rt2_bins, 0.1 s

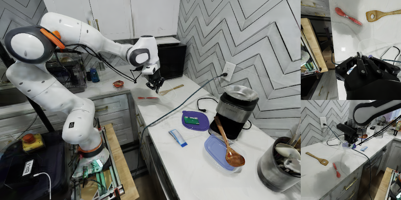R 464 80 159, 16 -4 -99, 98 -9 17, 6. Camera 100 -542 611, 36 72 -59, 89 -46 -2

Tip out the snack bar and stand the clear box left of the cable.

0 129 132 119 114 127 128 254
